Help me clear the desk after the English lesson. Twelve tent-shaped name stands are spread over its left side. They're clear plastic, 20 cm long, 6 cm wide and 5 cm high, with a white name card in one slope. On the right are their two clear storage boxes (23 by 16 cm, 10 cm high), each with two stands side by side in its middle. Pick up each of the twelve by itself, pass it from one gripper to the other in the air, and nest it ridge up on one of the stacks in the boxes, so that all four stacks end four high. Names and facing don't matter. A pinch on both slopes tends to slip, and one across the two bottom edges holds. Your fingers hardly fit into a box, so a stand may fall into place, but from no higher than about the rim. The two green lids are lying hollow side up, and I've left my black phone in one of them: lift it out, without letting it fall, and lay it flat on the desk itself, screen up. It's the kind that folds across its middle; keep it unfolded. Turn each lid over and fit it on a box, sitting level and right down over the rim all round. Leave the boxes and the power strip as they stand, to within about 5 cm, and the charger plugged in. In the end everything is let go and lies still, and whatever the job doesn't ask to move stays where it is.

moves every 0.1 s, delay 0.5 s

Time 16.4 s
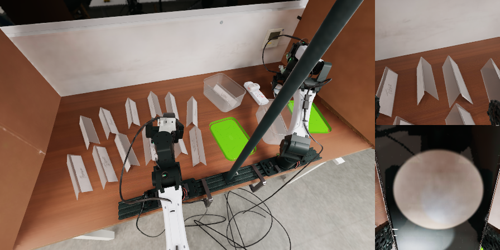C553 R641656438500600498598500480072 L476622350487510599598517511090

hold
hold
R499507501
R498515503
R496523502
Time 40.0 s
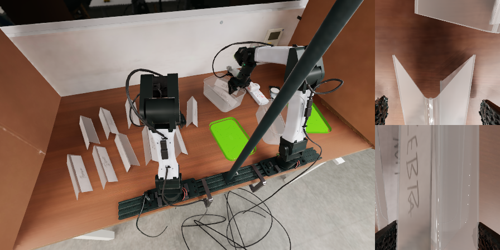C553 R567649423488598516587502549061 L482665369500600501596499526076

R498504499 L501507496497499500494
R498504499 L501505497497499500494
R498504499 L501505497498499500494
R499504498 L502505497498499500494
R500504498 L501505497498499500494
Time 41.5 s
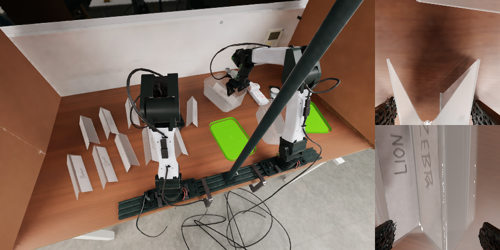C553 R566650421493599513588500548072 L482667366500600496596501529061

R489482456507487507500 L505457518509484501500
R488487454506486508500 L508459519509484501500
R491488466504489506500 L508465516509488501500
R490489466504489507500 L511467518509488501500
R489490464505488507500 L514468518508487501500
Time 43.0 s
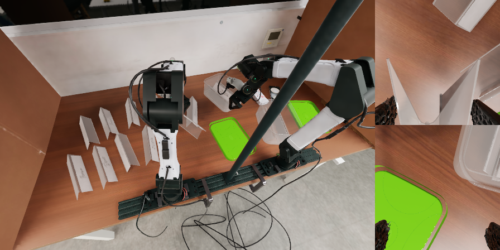C553 R558637384475595522568501573082 L489644374499600495571504570061

R488496477503492506500 L516483515505489499500
R485498485503492506500 L515483514505490499500
R485500489502493505500 L514484513504491499500
R489500491501494504500 L513485512503493499500
R490500491501495504500 L512485510503494499500
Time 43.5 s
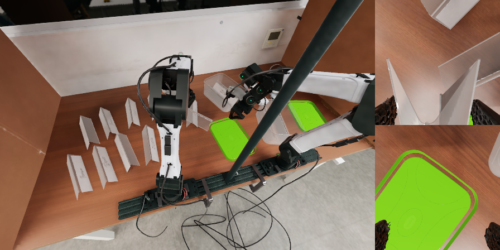C553 R554637370467592522557500582082 L495642379499600495559505581061

R491501492500495504500 L511485509504495499500
R492501491500495503500 L511485508504496499500
R492501492500495503500 L511485508504496499500
R492502492500495503500 L511486508504497499500
R495502493499496502500 L509486507504498499500
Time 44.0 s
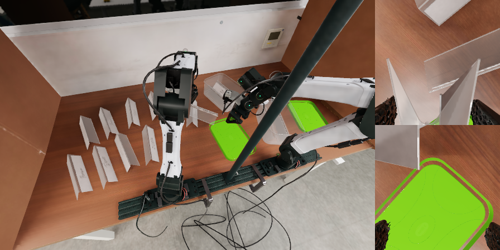C553 R549638366461589523550499587082 L499640382499600495548505587061

R497501493499497502500 L507487505503499499500
R498500494499497502500 L506487504503500499500
R499500495499497502500 L506487504503501499500
R499499495499498502500 L506487504504501499500
R499499495499498502500 L506487505504502499500
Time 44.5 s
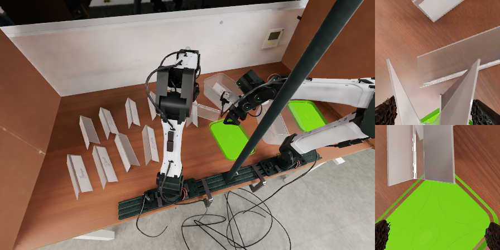C553 R546638365458588524546498589082 L501640384499600496543504590061

R499499496 L505489504503501499500
R499498498 L503491502
R499497499 L501494501
R500496500 L500496500
R500497500 L500496500
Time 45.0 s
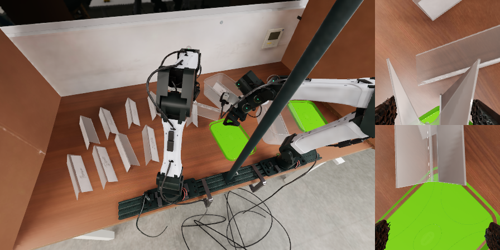C553 R546639364458588522545499589082 L502639385499600496542504591061

L500497500
L500497500
L500497500
L500497500
L500497500
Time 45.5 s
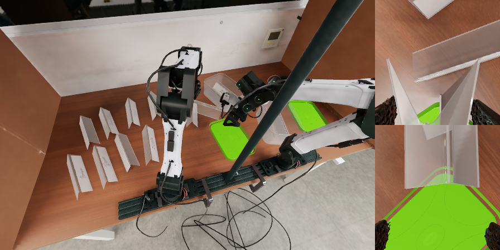C553 R545639363456587521544500590082 L503637385499600498542503591061

L500497500
L500497500
L500497500
L500497500
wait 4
R494501504500499499500
R488502508
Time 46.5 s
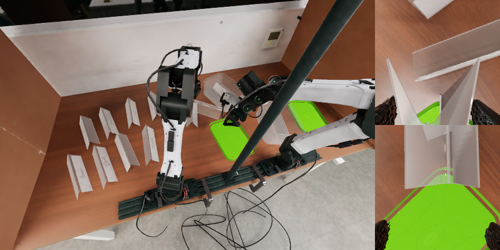C553 R545638363456587522544500590082 L503637385499600498542502591061

R477503514500498499495
R466499521501497501495
R460495522
R460495521
R465495517
R471496516
R481497512501502501495
R487497509501502501495
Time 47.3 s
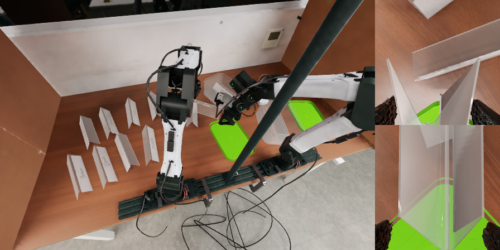C553 R539640367457588519542501591078 L503636385499600498542502591061

R492497507501502500494
R493496507501502501494
R493497507501502501494
R494498506501502500494
R495498505501502500494
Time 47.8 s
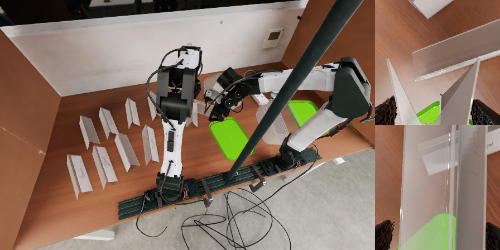C553 R529640371456588518539501592075 L503636385499600498542502591061

R497499503500501500494
R498499502500500500494
R499499501500500501494
R499499500500500501495
R500499500500500500495
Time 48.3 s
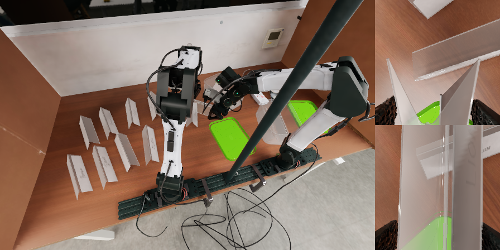C553 R528640372456588519540500592064 L503636385499600498542502591061

R500499500500500500507 L500501500500500500516
L500501500500500500516
L500501500500500500509
hold
hold
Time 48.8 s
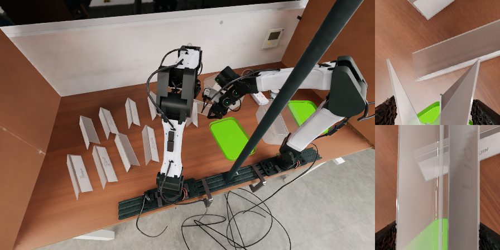C553 R527640372456588520541500591061 L503636385499600499542502591061

hold
R509500497 L496501501
R517499493 L491501503
R531499487 L484502504500501500500
R543499482 L479502505500503500500
R546500482500500500500 L475503505
R546502484499504500500 L473505500500505500500
R547505484498507499500 L473508495500509500500
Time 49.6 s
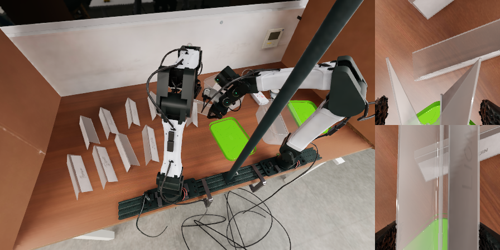C553 R527639372456587520541500591061 L503636385499600498543502590076

R549506486498510499500 L471510490499511501500
R550506488498514499500 L470513485498513501500
R551507490498518499500 L470515483498515501500
R541508493498517499500 L474514484498513501500
R542509494498519499500 L474514484498514501500
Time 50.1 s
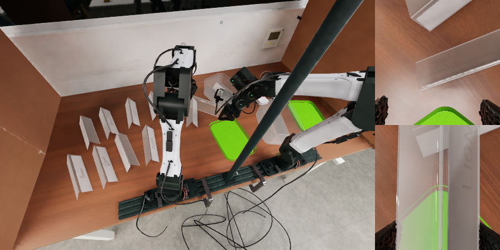C553 R541637367456587523544499590061 L497636386500600499546501589076

R546511494498520498500 L473515483498515501500
R541511493498518498500 L475514484497513501500
R540510494499518498500 L474514484498514501500
R544512493498520498500 L473515484498515501500
R539512493497517498500 L476514484498513501500
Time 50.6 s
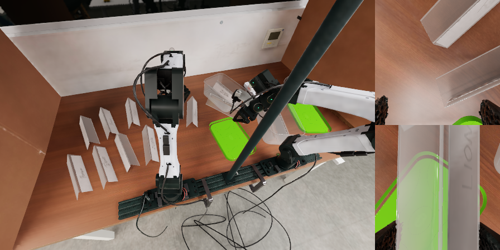C553 R557635364459586531559500580061 L487639382500600500559500581076

R539511494498518498500 L475514483498513501500
R542512492497519498500 L473515482498515500500
R536512492497516498500 L476514483498513500500
R536511492498516499500 L475515483498514500500
R540512491498517499500 L475516482498515501500
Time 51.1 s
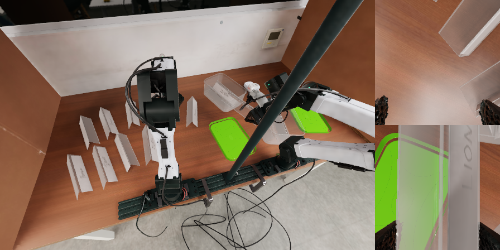C553 R572635363468586540577500563061 L479642377500600500571500571076

R533514490497514499500 L478514483498513501500
R531512490497512500500 L477514482497514500500
R533512489496513500500 L475515481498515500500
R528512490497510500500 L477514483498513500500
R526511490498508501500 L478514481498513500500
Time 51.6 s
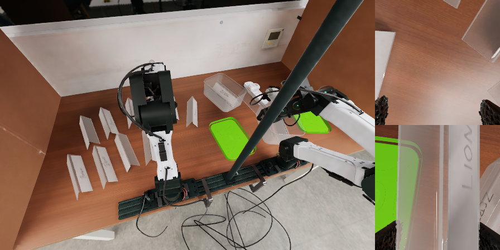C553 R587634363480585548592499540061 L470645372500600500581500559076

R526511490498508502500 L478514483498514500500
R525511490498508502500 L478514482498513500500
R510510493498502502500 L485512486498510500500
R506510494498500503500 L488511487498509500500
R507510494498501503500 L488511488498507501500
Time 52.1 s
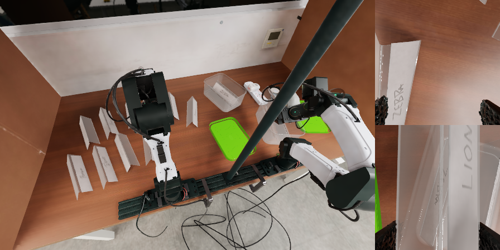C553 R603635361495586551599498514061 L462648367501600500589500546076

R509510494498503503500 L487511487498506501500
R506509495498502503500 L488511487497505500500
R504508496499501503500 L490510488498504500500
R504507496499501503500 L491510489498504500500
R504506497500501502500 L492510489498504500500
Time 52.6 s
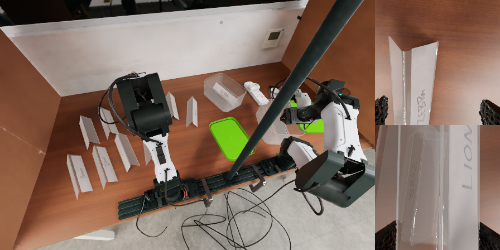C553 R613635360503586552600497500061 L456650364501600500594499534076

R503506498500501502500 L491510490498503500500
R504505498500501502500 L491510490498503500500
R502505499 L493509490
R499504500 L495509491
R497503501 L496508492
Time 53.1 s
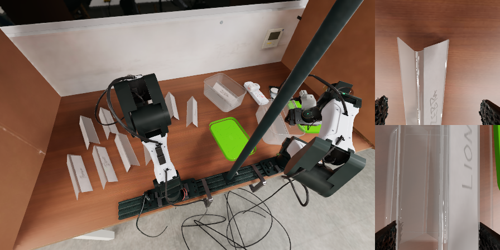C553 R618636359506586550600497493061 L453651362501600500596499528076

R497503501 L496508492
R497503501 L496508492
R497503500 L496508492
R497503500 L497507494
R498503499 L498505496
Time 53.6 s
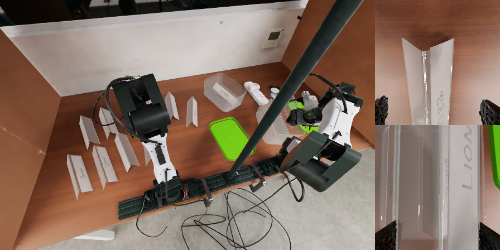C553 R620637358507587548599498490061 L452651361501600500597499524076

R498504499 L499503498
R498504498 L499502499
R499503499 L499502499
hold
hold
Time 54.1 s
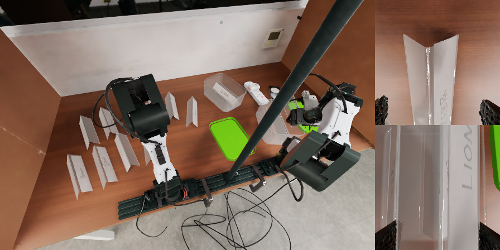C553 R620636358506586550600498491061 L451653359501600499597499524076

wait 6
R500503500498501500500 L500506500
R500506500495501501500 L500510500
R501511499490502501500 L500517499
R501515499486503501500 L499522498
R503516499484504500500 L499525498
R505515498484505499500 L499526497
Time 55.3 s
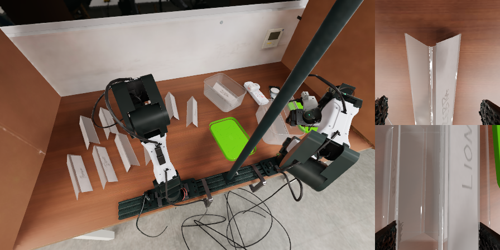C553 R619637358505587550600499491061 L451653359501600499597500524076

R506514499485506499500 L500522498
R506512500486506498500 L500517497
R506509501488505497500 L501512498
R507506502491504497500 L501510499
R508504504496503496500 L501509499
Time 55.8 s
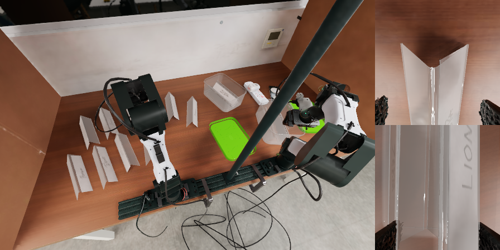C553 R618643359501593537600502493061 L450661360500600500597500525076

R507504505498502496500 L501509499
R505502503499502497514 L501507499499500499495
R503502500498501498511 L501505499499500500495
R502501499498501498505 L501505498499500499494
R502501498 L502505498498500499494
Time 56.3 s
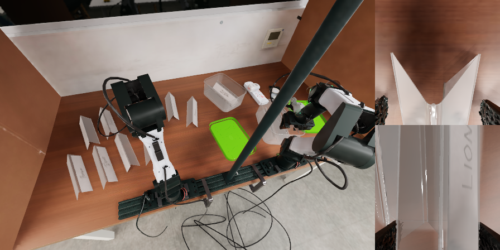C553 R618650358500598519599503489061 L450667359500600500597500525076

R501501498 L502505498498500499494
R501501498 L502505498498500499494
R501501499 L502505498498500499494
R501501499 L502505498498500499494
L502505498498500499494
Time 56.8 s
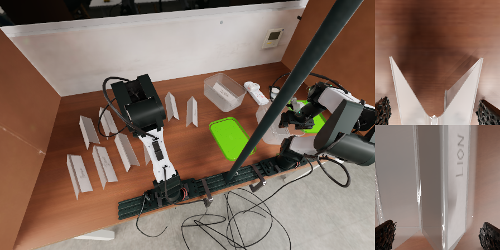C553 R619650359501598520599501487072 L449667360500600500597500525069

L502505498498500499494
L502505497498500499495
L502505498498500499507
R500491500 L502500498
R500481500 L502495497
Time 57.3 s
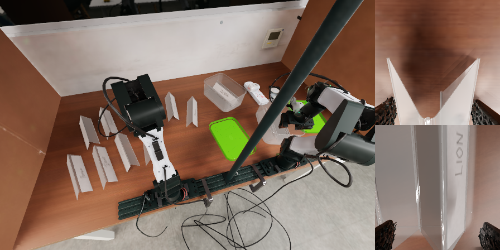C553 R619650359503598519599500487072 L449667360500600500597500525061

R499460502 L502484498
R500441507504498499500 L501473499
R487450509507493499511 L499463504501496501500
R473467508509487500511 L494454513505492503500
R467482503507487501506 L493452516508490504500
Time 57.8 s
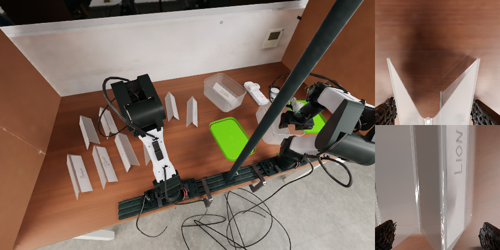C553 R619650358502599517599500487072 L449667360500600500597500525061

R464488502507487502500 L495452517509487505500
R460492501507486503500 L498453514507485504500
R464495499506488504500 L499456514507486504500
R463499497504489504500 L505459517507485504500
R461503496504488504500 L511461517507485504500
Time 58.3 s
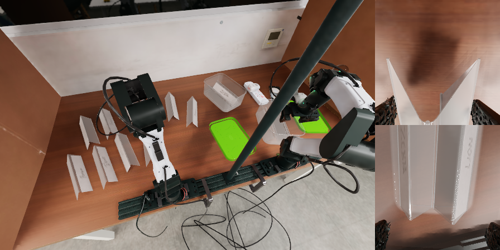C553 R613636358500598518600500498082 L451662356504600492596498527061

R465503497504489504500 L513465517507486503500
R466502496503490504500 L519467519507486503500
R464502497504488503500 L524469520507484503500
R469502498503490503500 L524472519507486503500
R469503497503490502500 L526472520507484503500
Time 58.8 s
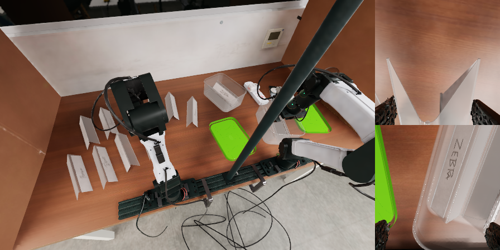C553 R597634358492597525597502523082 L451652357503600493591500542061

R466504498503488502500 L529472520507483503500
R470503498503489502500 L527473519507485502500
R470505497502489501500 L528474518506484502500
R466505497503487501500 L529474519506483502500
R469504498503488501500 L528476518506485502500
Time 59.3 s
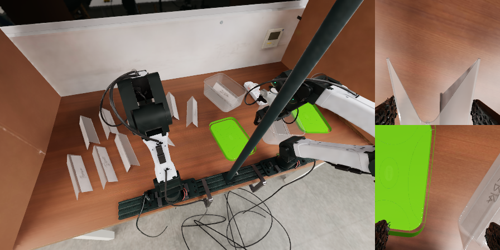C553 R581634357481594528590505544082 L459648361502600493583502555061

R469504498503487501500 L528478518506484501500
R466503498504486502500 L530479517505483501500
R469503498504486501500 L528480516504485500500
R468502498504485501500 L530482516504484500500
R466500499505484501500 L529485515503484500500
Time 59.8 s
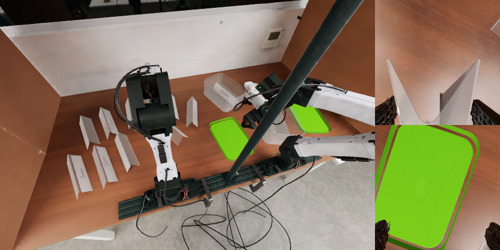C553 R566636356472592527578505562082 L470644366501600494573503568061

R465498500505484502500 L530485515503485500500
R476494501505489502500 L521486512503488500500
R477490503505490503500 L518486510503490500500
R476489503505491504500 L516486509502491500500
R475489503504491504500 L518486509503492499500
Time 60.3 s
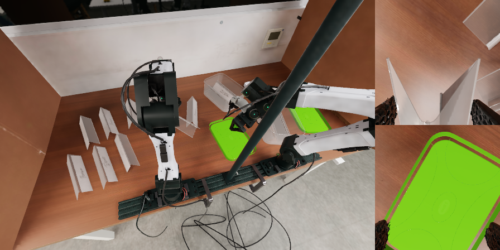C553 R552639354465591524565504576082 L480641370500600496561503579061

R479490503504492503500 L516487509503493499500
R480489503503493503500 L515487508503494499500
R482489503503493504500 L514487508503495499500
R482489503503494504500 L514487507502496499500
R483489502503493504500 L514487507502496499500
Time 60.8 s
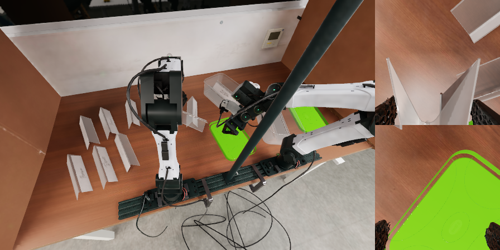C553 R544641353462590522554502584082 L486640373499600496551503586061

R483489502503494504500 L514488507503496499500
R485489502503494504500 L513488506503497499500
R487489502502496503500 L510488505503498499500
R489489502502497503500 L509488505503499499500
R490489502501497503500 L508488505
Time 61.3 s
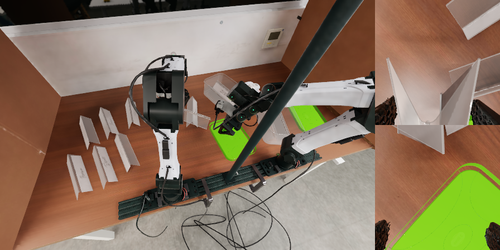C553 R539641354460589522548500587082 L489639374499600496545504589061

R491489503501498503500 L508488505
R491489503501498503500 L508488505
R492489503501498504500 L506491503
R494492502501498503500 L504494501
R497495501 L502496500
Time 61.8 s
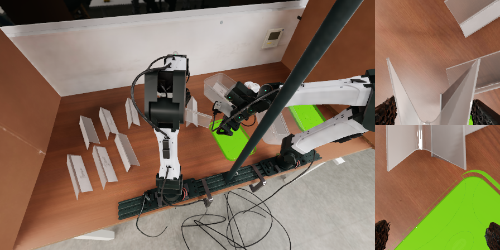C553 R537641353459589521545499589082 L491639375499600496543504590061

R497495501 L502496501
R498497501 L501497500
L500497500
hold
hold
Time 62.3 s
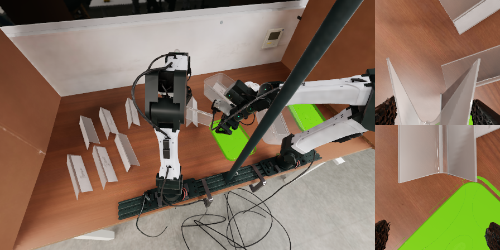C553 R536639354458588521544499590082 L492637376499600498543502590061

hold
hold
hold
hold
hold
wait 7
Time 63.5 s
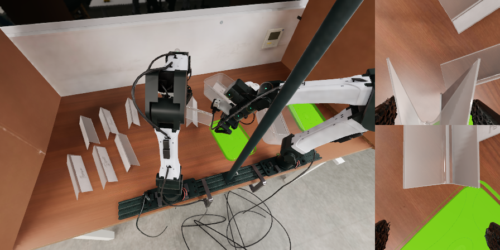C553 R535639354456587521543500590082 L492637376500600498543502590061

R495501504
R488501508
R478502513500499499495
R471505516499499498495
R467505517
R466505517
R471504514
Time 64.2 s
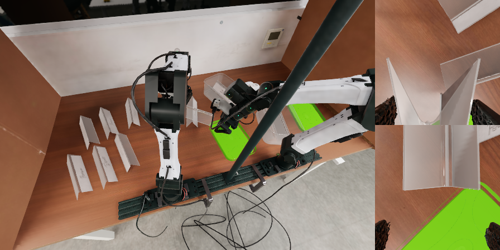C553 R534638354455587522543500590082 L492636376500600499543501590061

R476505510
R487505505499500499495
R493505503499500499495
R498505501499500499494
R498505501499500499494
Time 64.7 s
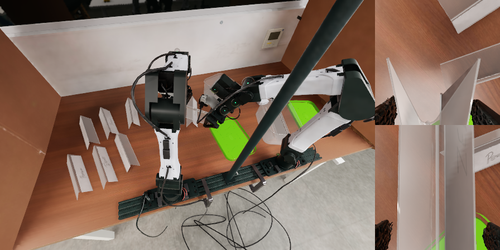C553 R521638361456587522543500590078 L492636376500600499543501590061

R499506500499500498494
R499506500499500498494
R499505500499500499494
R500503500500500499494
R501502500500500499494
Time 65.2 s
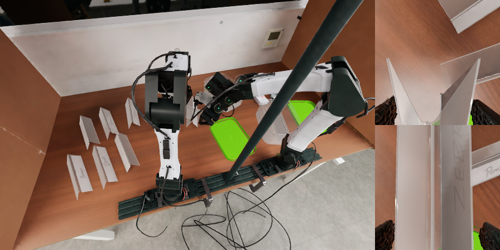C553 R517638363455587522543499590071 L492636376500600499543501590061

R501502501501501499494
R501502501501501499495
R501502502501501499495
R501502501501501499507 L500501500500500500516
R501502501 L500500500500500500515
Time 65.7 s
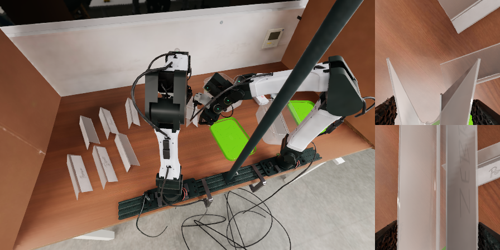C553 R516639363455587520542501591061 L492636376500600499543501590061

L500500500500500500509
R500498499
R499497498
R499497498
R507497495 L492501503
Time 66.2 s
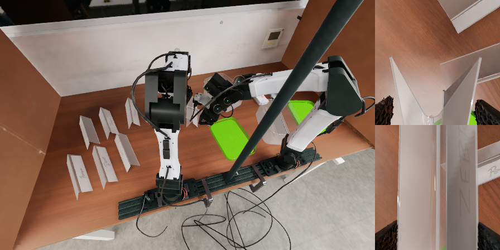C553 R517640363456588521543500590061 L492636376500600499543501590071

R514497492 L484501507
R527497487 L471503504500503500500
R536496483 L460508500499505501500
R537497484 L461512495498507501500
R536499497499502500500 L462515488497510501500
R536503509498505499500 L462517483497512501500
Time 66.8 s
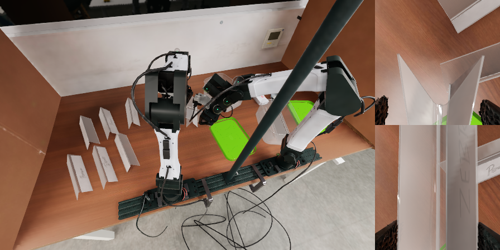C553 R517640363457588521543499590061 L492636376500600499543501590076

R537504518498507498500 L459517480498513501500
R528505511498504498500 L472513484499511501500
R522504515498504499500 L472513484499512500500
R520504523498506499500 L469514483498513500500
R521505531498509499500 L461517479498513500500
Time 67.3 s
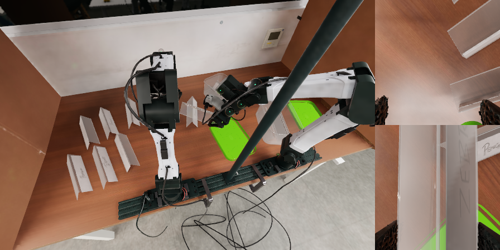C553 R528637360455586524545499589061 L478637376501600499547500588076

R514505522498505499500 L473514484498511500500
R511503524498505500500 L474514483498512500500
R510498530499506502500 L470514483499512500500
R512496539500509502500 L462517479498512500500
R507497528500505502500 L473514483498510500500
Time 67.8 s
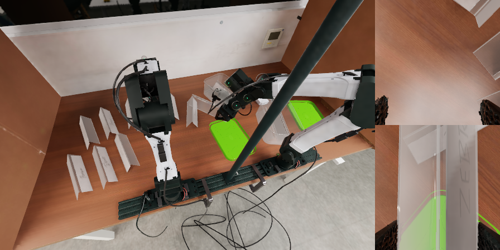C553 R538638370460587529556498583061 L464640371501600500557500582076

R507497528500505501500 L475515483498512500500
R509497532500506501500 L471517482498513500500
R513497540500509501500 L463519478498513500500
R510498529500506501500 L474517482497510499500
R509498529500506502500 L476520482496511499500
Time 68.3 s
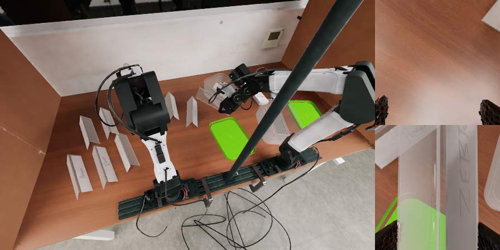C553 R544639382465588533566499575061 L451643365501600500566500575076

R510497533500507502500 L472523482496512498500
R513498538500509502500 L466526479495512498500
R510498529500507501500 L474525483495510498500
R508498524500506501500 L478521488496510499500
R508498523500506501500 L479518491498509499500
